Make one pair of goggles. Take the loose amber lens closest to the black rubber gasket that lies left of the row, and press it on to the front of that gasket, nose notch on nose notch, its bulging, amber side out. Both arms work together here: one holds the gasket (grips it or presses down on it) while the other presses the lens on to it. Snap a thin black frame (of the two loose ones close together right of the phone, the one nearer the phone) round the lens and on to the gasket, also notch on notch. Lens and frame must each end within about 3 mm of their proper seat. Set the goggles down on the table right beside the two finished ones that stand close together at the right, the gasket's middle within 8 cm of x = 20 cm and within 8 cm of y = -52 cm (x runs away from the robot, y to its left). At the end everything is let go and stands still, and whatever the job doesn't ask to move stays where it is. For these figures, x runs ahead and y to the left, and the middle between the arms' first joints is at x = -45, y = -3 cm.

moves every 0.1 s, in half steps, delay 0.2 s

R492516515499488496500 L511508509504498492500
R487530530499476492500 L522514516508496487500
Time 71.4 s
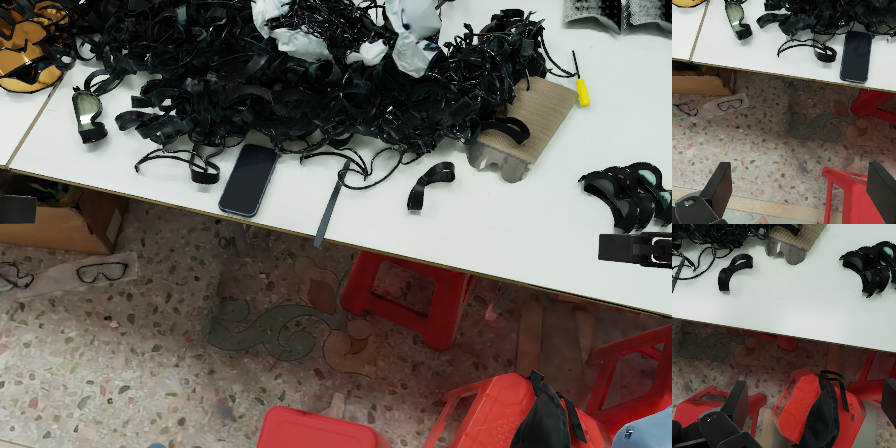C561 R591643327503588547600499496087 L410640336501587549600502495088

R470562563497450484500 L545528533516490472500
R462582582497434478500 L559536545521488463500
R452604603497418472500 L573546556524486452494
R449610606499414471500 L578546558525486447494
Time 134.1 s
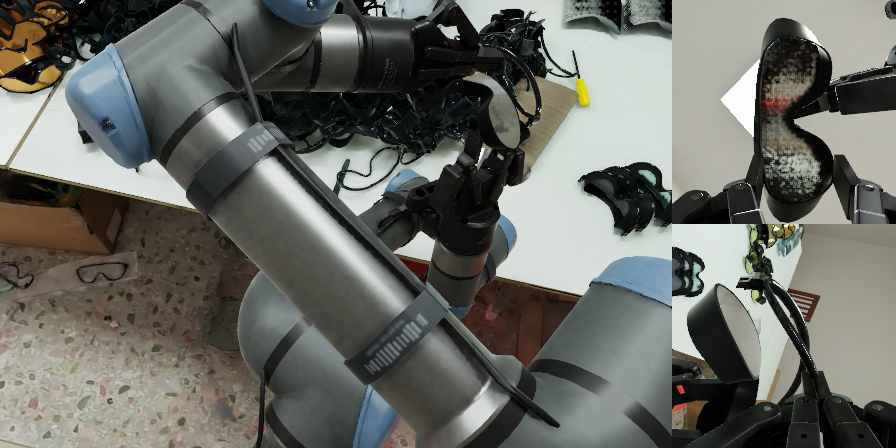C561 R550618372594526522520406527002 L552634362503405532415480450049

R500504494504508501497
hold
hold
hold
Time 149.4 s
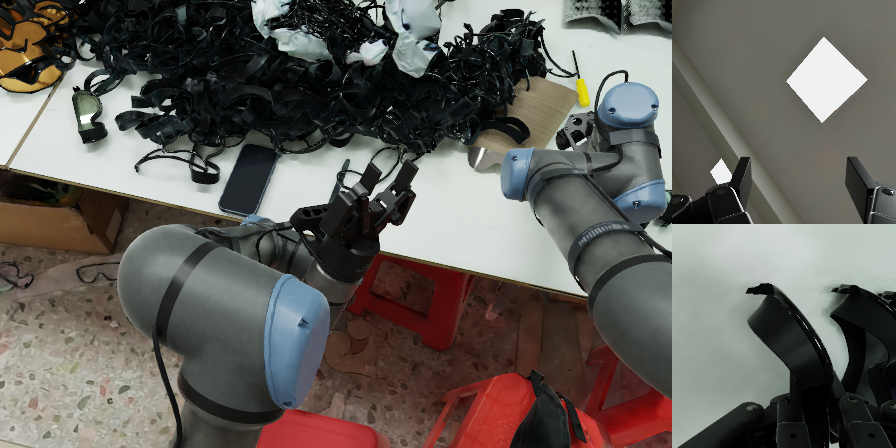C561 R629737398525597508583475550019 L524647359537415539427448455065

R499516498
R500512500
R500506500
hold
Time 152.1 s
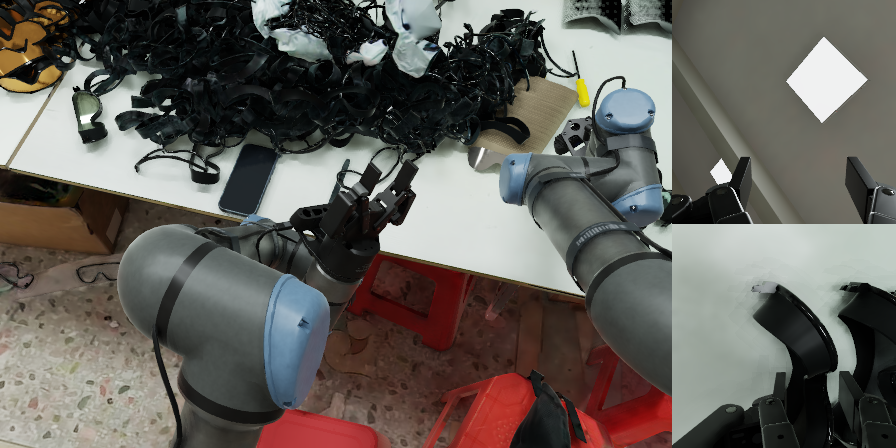C561 R629736397524597507583475550037 L524647359537415539427448455065

R491404499
R496418499
R496438501
R498468501
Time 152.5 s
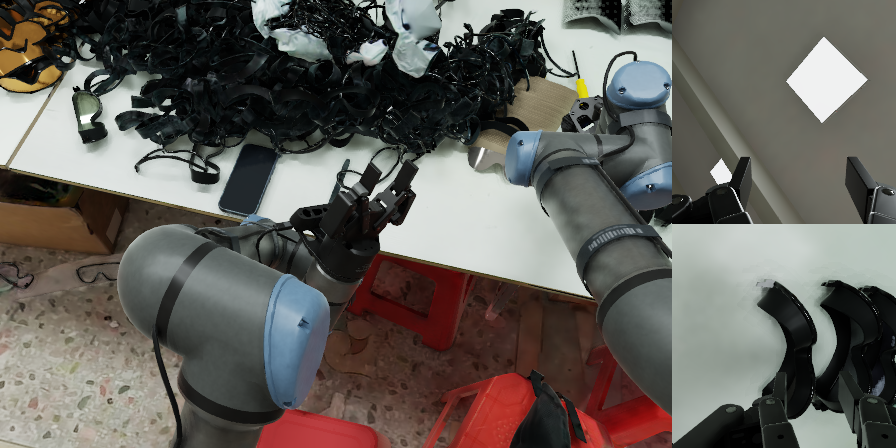C561 R627720397524597507583475550037 L524647359537415539427448455065

R498484501
R498496501
hold
hold
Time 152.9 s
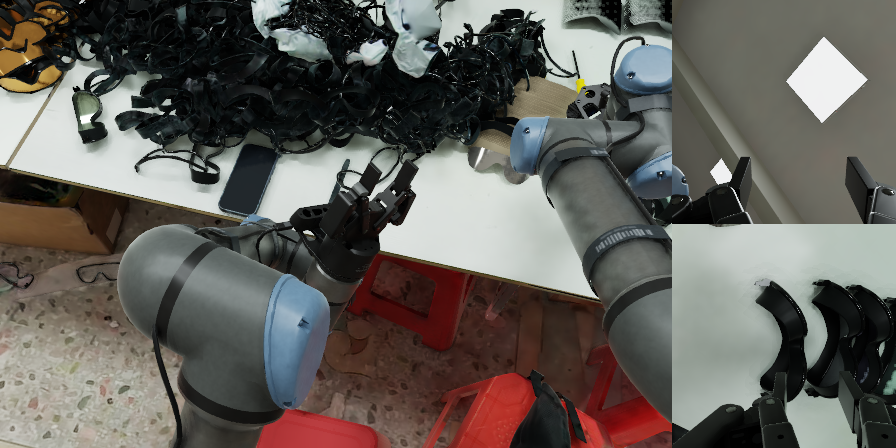C561 R627716397524597507583475550037 L524647359537415539427448455065

hold
hold
hold
hold
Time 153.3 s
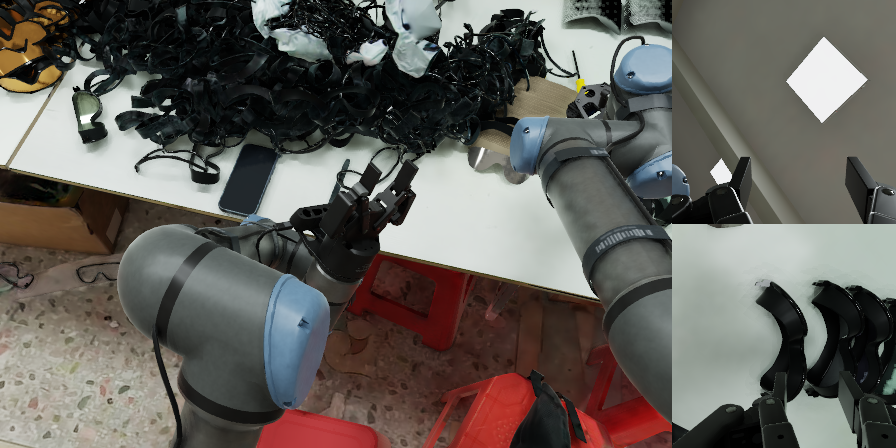C561 R627716397524597507583475550037 L524647359537415539427448455065

hold
hold
hold
hold
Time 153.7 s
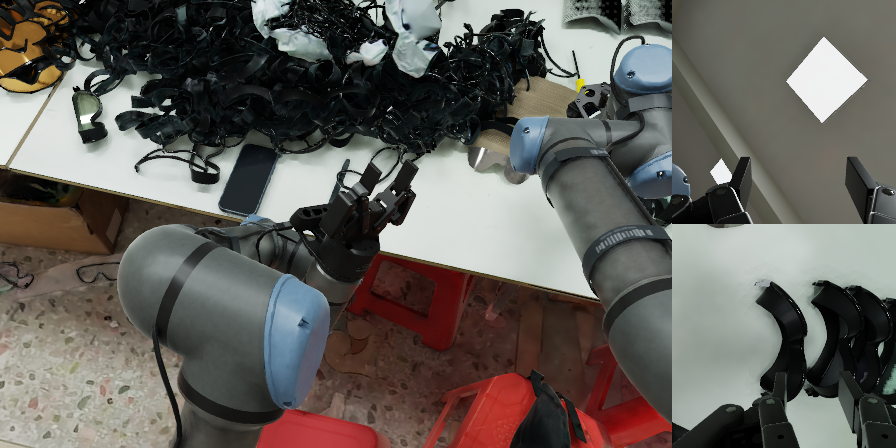C561 R627716397524597507583475550037 L524647359537415539427448455065

hold
hold
hold
hold
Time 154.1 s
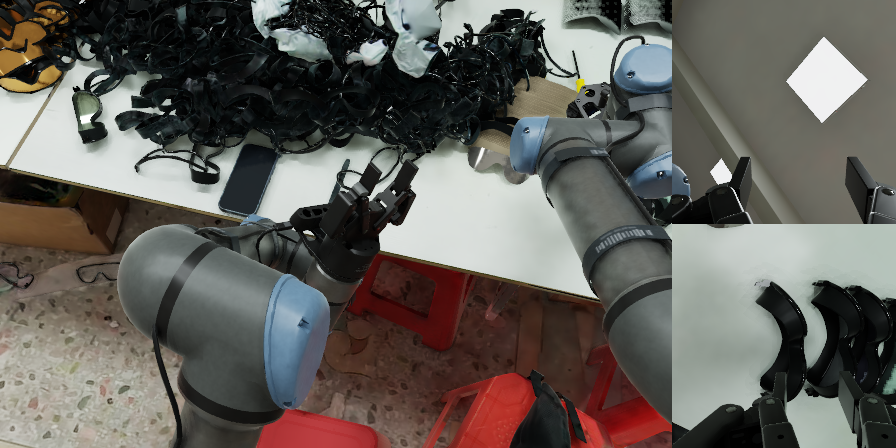C561 R627716397524597507583475550037 L524647359537415539427448455065

done
